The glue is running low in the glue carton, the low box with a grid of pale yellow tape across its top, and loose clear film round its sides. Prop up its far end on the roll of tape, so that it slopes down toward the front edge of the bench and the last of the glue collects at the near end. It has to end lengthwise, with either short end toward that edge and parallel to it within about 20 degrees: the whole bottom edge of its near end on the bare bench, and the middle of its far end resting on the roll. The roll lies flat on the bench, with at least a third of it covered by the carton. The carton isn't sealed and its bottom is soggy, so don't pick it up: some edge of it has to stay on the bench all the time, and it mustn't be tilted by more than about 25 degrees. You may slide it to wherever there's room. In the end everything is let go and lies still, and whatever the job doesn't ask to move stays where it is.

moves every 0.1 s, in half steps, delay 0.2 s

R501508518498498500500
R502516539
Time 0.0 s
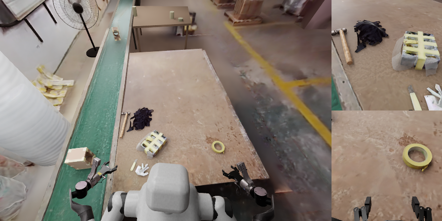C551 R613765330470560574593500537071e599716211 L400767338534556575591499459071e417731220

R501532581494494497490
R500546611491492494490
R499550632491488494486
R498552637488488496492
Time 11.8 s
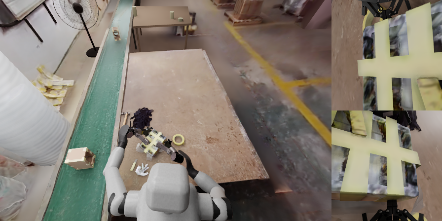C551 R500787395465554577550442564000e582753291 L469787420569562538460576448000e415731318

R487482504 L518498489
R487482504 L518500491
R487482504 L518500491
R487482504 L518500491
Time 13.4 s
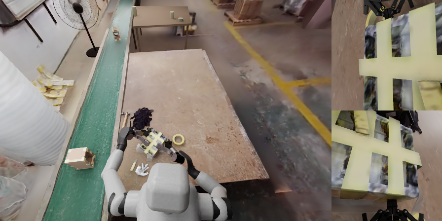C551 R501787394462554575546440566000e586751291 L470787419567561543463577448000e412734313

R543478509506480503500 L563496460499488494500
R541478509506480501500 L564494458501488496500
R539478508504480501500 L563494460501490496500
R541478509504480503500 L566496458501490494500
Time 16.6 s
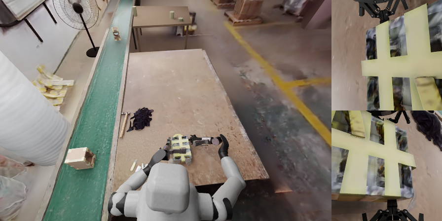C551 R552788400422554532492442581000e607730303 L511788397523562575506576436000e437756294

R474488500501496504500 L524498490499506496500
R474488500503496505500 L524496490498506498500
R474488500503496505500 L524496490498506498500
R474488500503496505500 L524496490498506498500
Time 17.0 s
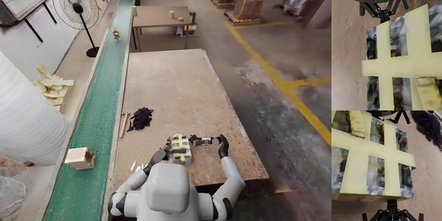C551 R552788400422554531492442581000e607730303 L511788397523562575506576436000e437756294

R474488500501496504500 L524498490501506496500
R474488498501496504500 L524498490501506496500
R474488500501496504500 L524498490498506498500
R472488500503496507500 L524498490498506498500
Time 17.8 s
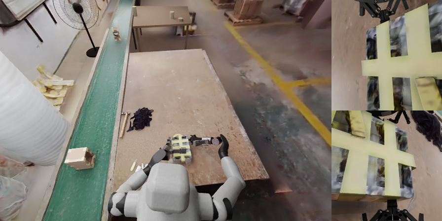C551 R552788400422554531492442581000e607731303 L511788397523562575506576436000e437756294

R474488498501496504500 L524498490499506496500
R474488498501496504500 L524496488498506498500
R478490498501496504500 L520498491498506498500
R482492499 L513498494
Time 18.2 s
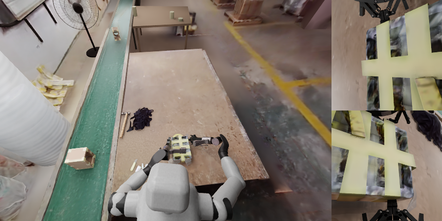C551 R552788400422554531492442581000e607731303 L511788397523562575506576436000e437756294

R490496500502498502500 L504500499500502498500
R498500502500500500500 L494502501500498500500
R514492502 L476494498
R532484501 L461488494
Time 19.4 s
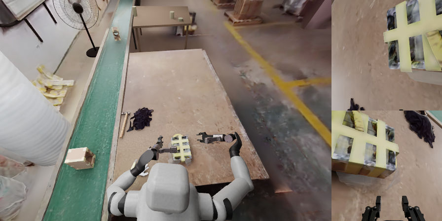C551 R571772397422554530491443581043e615723300 L492771391524561575506576436044e420752291

R499492504502500500506e508488501 L496502497500500500507
R502496502
R499494504
R498494502
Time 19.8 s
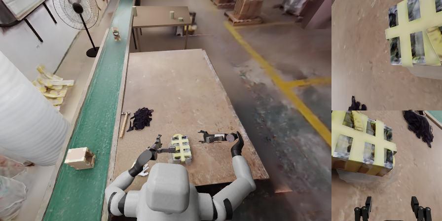C551 R573770398422554531491442581069e616721300 L490769390524561575507576436070e417751291

R498496502
hold
hold
hold
hold
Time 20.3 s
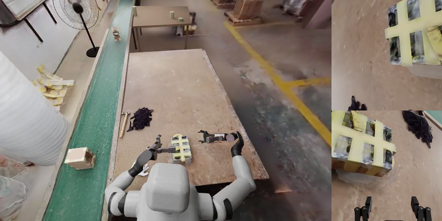C551 R573770398422554531491442581069e616721300 L490770390524562575506576436070e417751290

hold
hold
hold
hold
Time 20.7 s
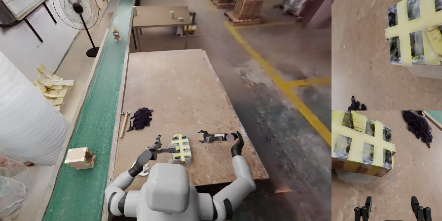C551 R573769398422554531491442581069e616721300 L490770390524562575506576436070e417751290

hold
hold
hold
hold
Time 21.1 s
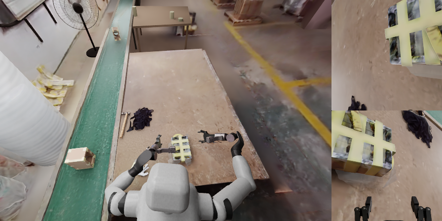C551 R573769398422554531491442581069e616721300 L490770390524562575506576436070e417751290

hold
hold
hold
hold
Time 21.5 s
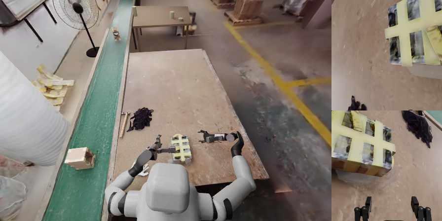C551 R573769398422554531491442581069e616721300 L490770390524562575506576436070e417751290

done
